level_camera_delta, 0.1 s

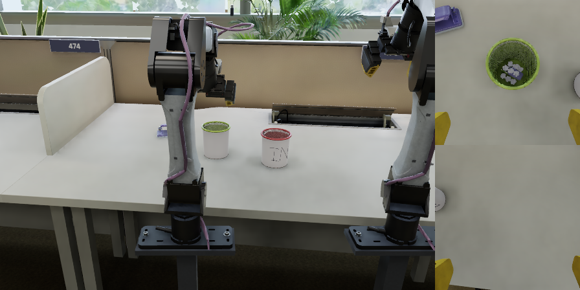R 434 227 977, -2 88 47, 100 1 2, 94. L -22 333 1077, 8 80 60, 99 0 -13, 94. Camera 536, 0 40 92, 100 0 0

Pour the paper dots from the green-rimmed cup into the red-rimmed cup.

L506506512504500499500
